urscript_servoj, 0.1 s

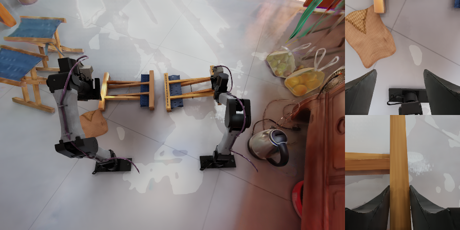R joints -4 108 62 25 1 -14, 527 -357 112, 93 -8 -37, 1 -97 23, 27. L joints 11 86 110 -86 4 9, 280 357 305, 47 1 -88, 2 -100 0, 67. Camera -182 -21 990, 46 -3 -89, -3 -100 1
servoj([-0.0686, 1.8925, 1.0791, 0.4331, 0.0211, -0.2445]) # right
rq_move(177) # right
servoj([0.1962, 1.5041, 1.9196, -1.5024, 0.0781, 0.1568]) # left
rq_move(58) # left

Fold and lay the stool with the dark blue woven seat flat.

servoj([-0.0824, 1.9390, 1.0244, 0.4595, -0.0162, -0.1719]) # right
rq_move(209) # right
rq_move(56) # left
